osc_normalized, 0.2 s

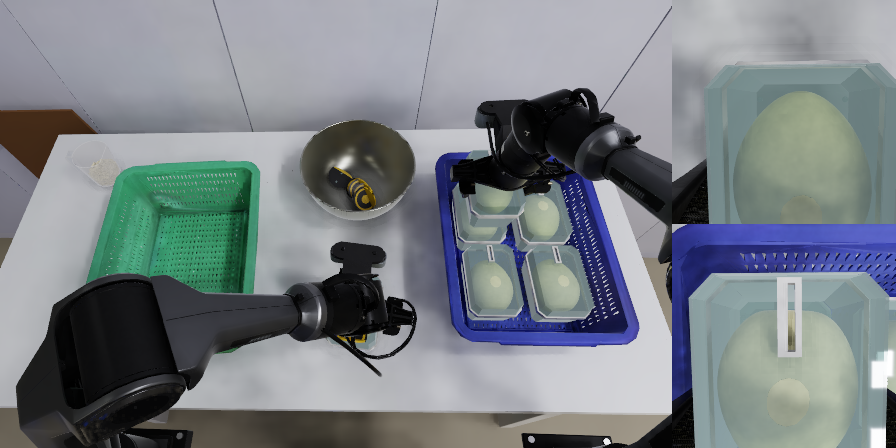R 402 -220 141, 24 -2 -97, 0 -100 2, 82. L 224 4 55, 26 5 -96, -15 -99 -9, 82. Camera 1 5 728, 50 4 -87, 2 -100 -4

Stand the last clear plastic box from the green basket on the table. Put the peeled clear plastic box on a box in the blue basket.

[-0.003, 0.007, -0.001, 0.001, -0.001, -0.003, -0.41, 0.002, 0.003, -0.004, 0.000, 0.000, 0.000, -0.42]
